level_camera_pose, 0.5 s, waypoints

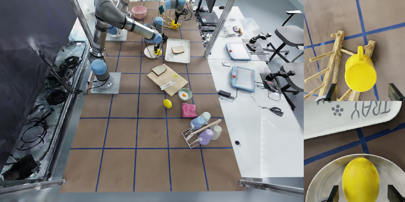R 61 951 1152, -1 100 0, -33 0 -94, 75. L 285 862 1561, 0 86 51, -21 50 -84, 78. Camera 1010, 0 87 49, 100 -1 0
R515738538499600500467500406075 L571715640500586551479550416078

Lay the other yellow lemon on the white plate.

R515732538499600500467500406074 L571715640500586551480550416078
